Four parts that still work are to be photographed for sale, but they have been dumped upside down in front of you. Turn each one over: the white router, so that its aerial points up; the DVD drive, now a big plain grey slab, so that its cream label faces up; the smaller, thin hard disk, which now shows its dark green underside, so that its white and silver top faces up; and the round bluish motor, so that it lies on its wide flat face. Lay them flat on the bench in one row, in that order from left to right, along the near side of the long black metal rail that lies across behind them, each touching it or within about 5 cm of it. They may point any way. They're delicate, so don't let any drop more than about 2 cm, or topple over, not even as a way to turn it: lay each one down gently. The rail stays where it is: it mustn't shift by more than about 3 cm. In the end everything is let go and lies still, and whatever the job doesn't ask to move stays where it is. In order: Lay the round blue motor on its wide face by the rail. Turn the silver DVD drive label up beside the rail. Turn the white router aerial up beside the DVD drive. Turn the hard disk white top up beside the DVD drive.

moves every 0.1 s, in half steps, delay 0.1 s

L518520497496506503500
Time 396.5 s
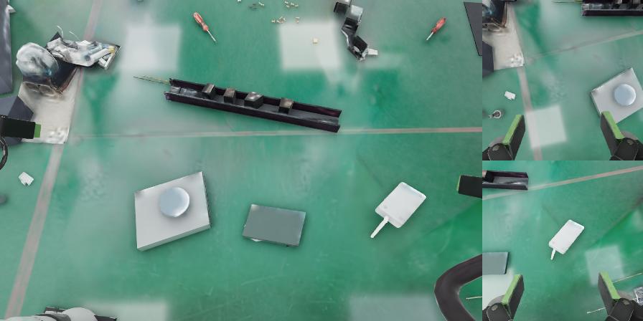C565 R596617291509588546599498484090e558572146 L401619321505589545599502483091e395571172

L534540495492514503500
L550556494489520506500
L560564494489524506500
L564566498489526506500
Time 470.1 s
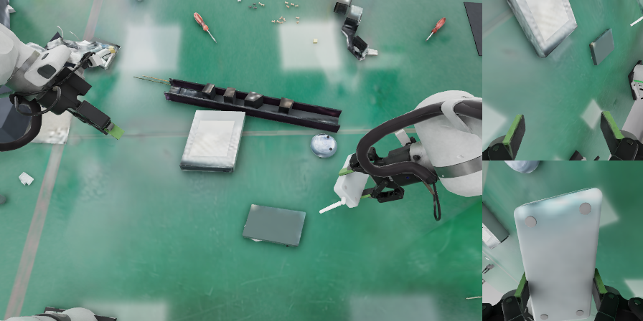C565 R562685319435576506560556443073e575551237 L432660340564574477559434454091e400548253

R414452506526492536490 L593500511478490465500
R414454506526492534490 L593500511478490465500
R414454508526490534490 L593498511478490465500
R414454508524490537490 L593498511478490465500
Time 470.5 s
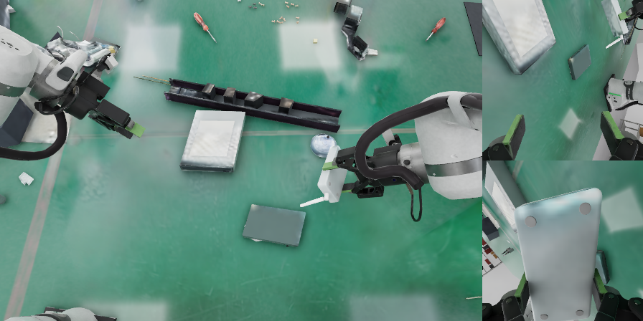C565 R551681321424564512553570452073e575551237 L443661340574562476552423463091e401549258

R414456510524492537490 L593498513480490465500
R415460512524492537490 L593498513480492465500
R417466513524492537490 L591498514482492462500
R417468513524490537490 L591498514482492462500
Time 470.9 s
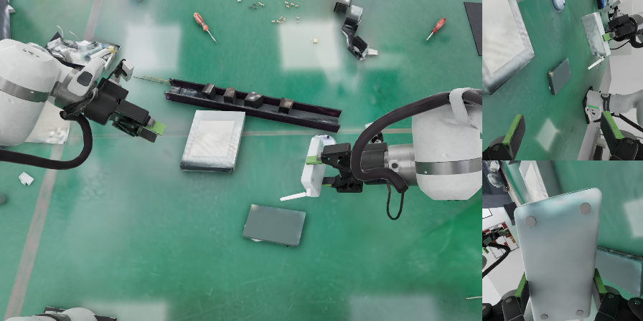C565 R538675323414549516541584465073e574551238 L456661340584548476542413474091e403552264

R417468515524490537490 L591500514482490462500
R418468519524492537490 L591500514484490462500
R419466523524492537490 L591500514484490462500
R417466527526492536490 L591498514486490462500
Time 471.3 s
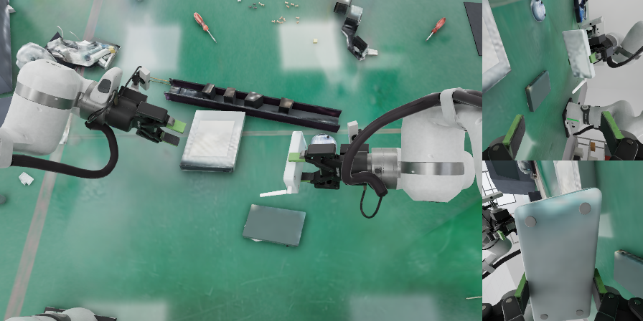C565 R524670325406530518526594479073e573554243 L471662340593530478528405486091e405555271

R417466527526490536490 L589498514485490460500
R419468527524490537490 L587498514486490462500
R443476523517492528490 L563498516491494469500
R449482522514494524490 L557496517491494471500
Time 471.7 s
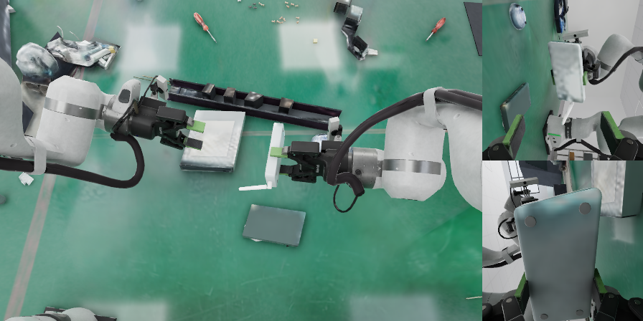C565 R513665327402514517513599492073e572557248 L483663339597515482514401495091e407559277

R455482521512494522490 L553492518494494473500
R455480519512496522490 L553492518494494473500
R462482516509496519490 L545492515494496477500
R466488514506496513490 L531492515497496482500
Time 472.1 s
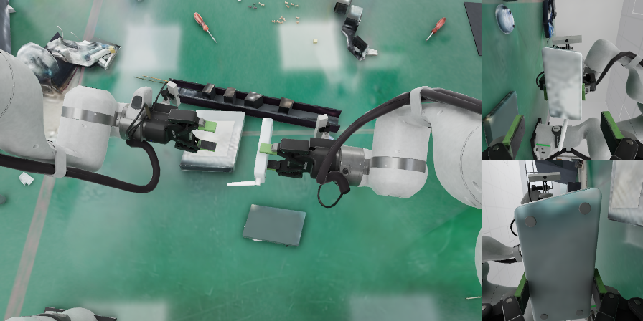C565 R508664329402506517506600497073e572559252 L489663340598507484507400500091e409562281

R469490511504496510490 L517492516500498486500
R471490511502496510490 L510488515502498488500
R471490509501496508490 L508488515502500489500
R471492509501496508490 L508488515502500489500
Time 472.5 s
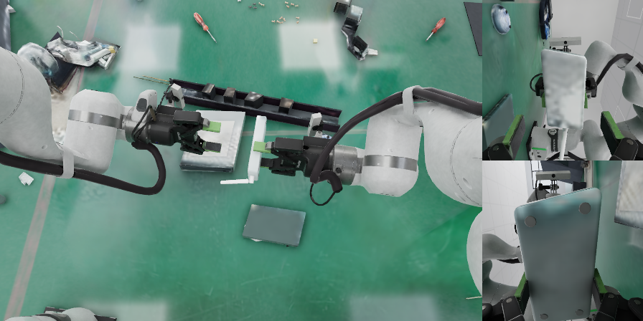C565 R504663330401504516503600499073e572560254 L491664340599504485505400502091e409563283

R471492507501498508490 L508488513502500489500
R471494507501498506490 L506492511503498491500
R477494506501498506490 L503496508501498494500
R483496505 L501498504
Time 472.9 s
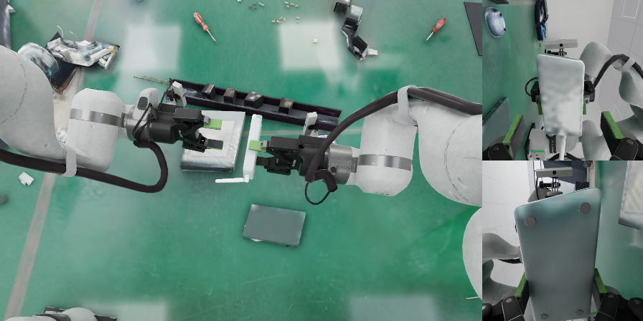C565 R501663330401502516502600500073e571561255 L492663341599501485501400500091e409564284

R487496506
R489498506 L498498502
R489498506
R491498506
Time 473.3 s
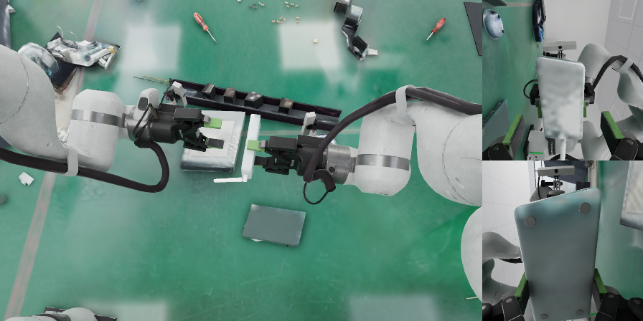C565 R501663330401502516502600500073e571561255 L492663342599500485500400501091e409565285

R492498503
R496498503
hold
hold
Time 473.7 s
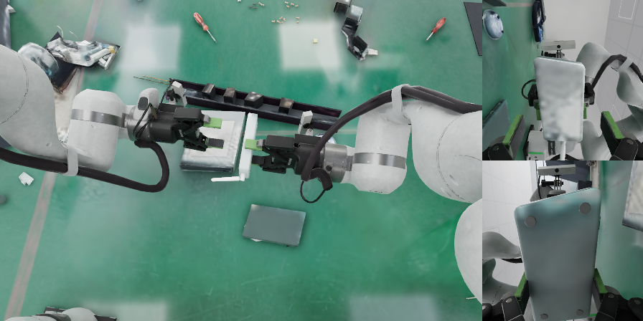C565 R499663331401500515500600500073e570562256 L492662342599500485500400500091e409565285

R504498499
R504498497
R504498497
R504498499
R504498497
R504498497
R504498497
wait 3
R499498496
L515500495500502500500
L531502493
L545502491502502502500
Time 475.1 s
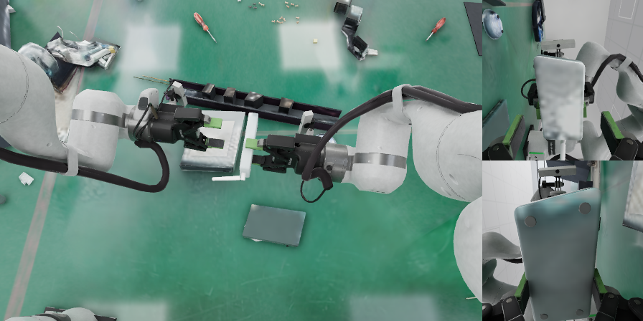C565 R500663331401500515500600500073e571562256 L493662341599499485499400501091e409565284

L552506494
L542510497
L538512500
L533512503
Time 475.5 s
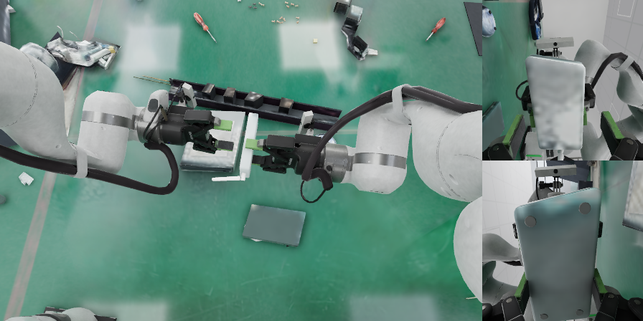C565 R500663331401500515500600500073e571562256 L499661339599499484499400501091e411565284

L531512505
L529512505
L527512506
L527512506
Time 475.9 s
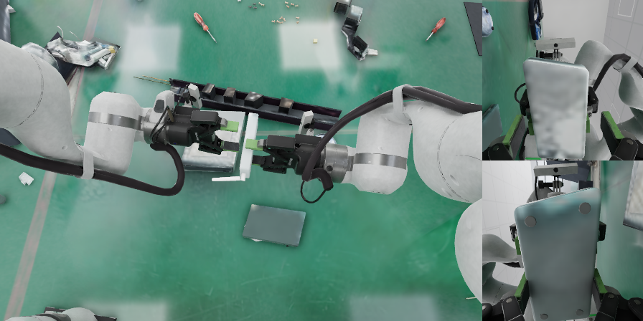C565 R500662331401500515500600500073e571562256 L502661339599499484499400501091e412565284

L527512504
L527512504
L521514507
L517514507
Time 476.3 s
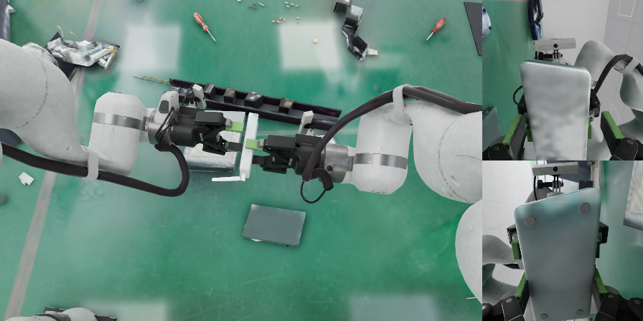C565 R500662331401500515500600500073e571562256 L505661338599499484499400501091e413565284

L511514508
L509514509
L509514509
L509514509
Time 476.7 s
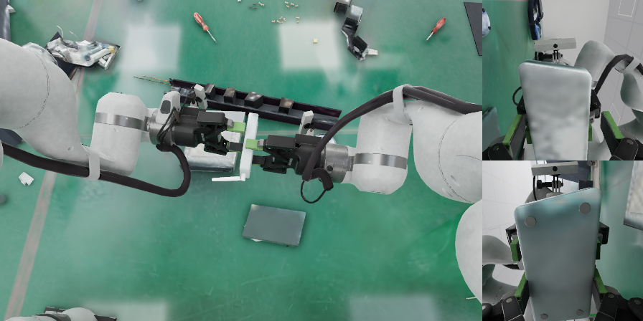C565 R500662331401500515500600500073e571562256 L505661338599499484499400500091e413565284

L509512507502500502460
L507510505502502502460
L503508504502502500460
L500504502500500500460
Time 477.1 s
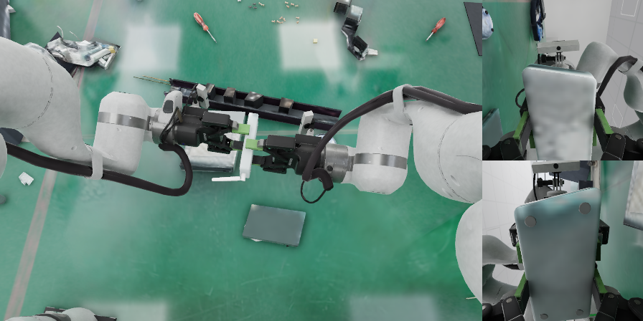C565 R500662331401500515500600500073e571562256 L506662339599500484500400500075e414565284

L498502500500500500460
L498502500500500500460
L498502500500500500460
hold
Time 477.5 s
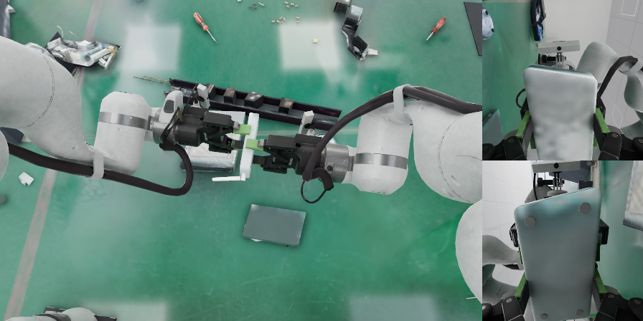C565 R500662331401500515500600500073e571562256 L507663339599500484500400500073e414565284

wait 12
R500500500500498500518
R500500500500498500518
R500500500500498500518
R500500502500500500511
